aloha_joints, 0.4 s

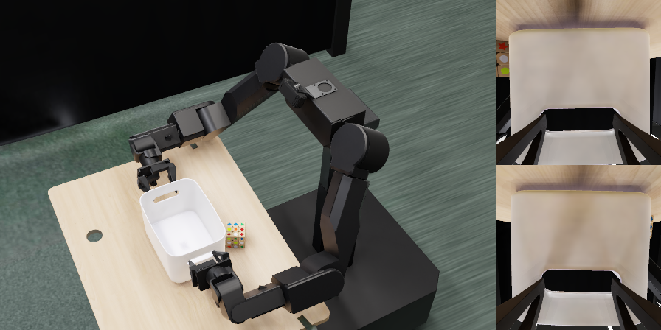R joints -34 25 16 -65 110 -83 -60, 564 -132 107, 4 95 -32, -100 4 -2, 70. L joints 37 -25 -19 59 -104 89 65, 569 143 104, -1 -95 -33, 100 -2 2, 70. Torso joints 157. Base. Camera 1049 1300 1799, -33 -61 -73, -88 47 0
[0.654, -0.435, -0.327, 1.032, -1.808, 1.550, 1.128, 0.70, -0.597, 0.428, 0.277, -1.143, 1.919, -1.450, -1.042, 0.70, 0.157, 0.000, 0.000, 0.000]

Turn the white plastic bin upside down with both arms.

[0.646, -0.426, -0.327, 1.032, -1.802, 1.542, 1.124, 0.71, -0.584, 0.418, 0.275, -1.144, 1.916, -1.449, -1.040, 0.72, 0.157, 0.000, 0.000, 0.000]
